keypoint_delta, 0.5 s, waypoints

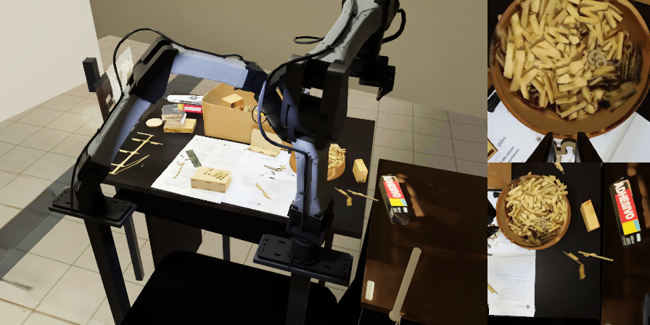R 262 408 870, 11 91 41, 96 2 -29, 93. L 146 609 979, 50 85 16, 32 -1 -95, 15. Camera 712, 0 57 82, 100 0 0

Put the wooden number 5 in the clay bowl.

R498491494506498512513494502 L550527497517487507522486499
